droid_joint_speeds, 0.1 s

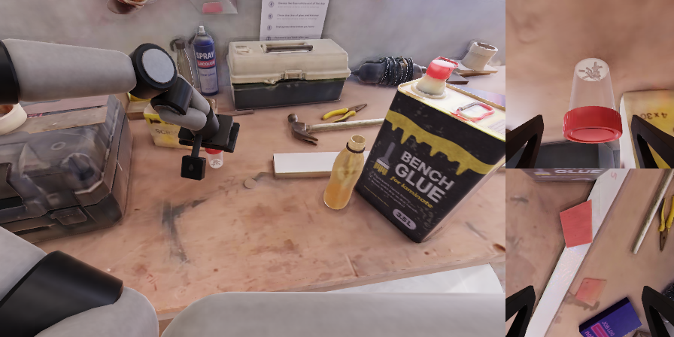R joints 3 155 4 -83 76 -63 -87, 472 -389 321, 9 20 -98, 86 49 18, 89. L joints 41 139 70 -123 -26 -36 -35, 515 146 59, 44 -10 -89, 22 97 0, 74. Torso joints 536. Base. Camera 64 59 439, 70 0 -71, 0 -100 0

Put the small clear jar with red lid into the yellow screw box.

[0.00, 0.00, 0.00, 0.00, 0.00, 0.00, 0.00, 0.01, -0.01, 0.01, 0.04, 0.00, 0.00, 0.00, 0.00, 0.65, 0.000, 0.000, 0.000, 0.00]
